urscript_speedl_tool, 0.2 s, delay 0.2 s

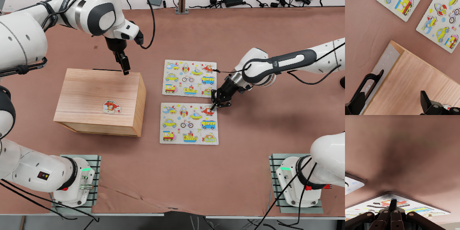R 190 1024 376, -54 64 -54, 70 -1 -71, 0. L -234 788 479, -4 96 -28, 48 -22 -85, 89. Camera 1041, -2 95 31, 100 2 0

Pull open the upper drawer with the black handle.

speedl(in_tool([0.000, 0.000, 0.000, 0.00, 0.00, 0.00]), a=5) # right
rq_move(255) # right
speedl(in_tool([-0.124, -0.154, -0.009, -0.11, -0.02, 0.52]), a=5) # left
rq_move(1) # left
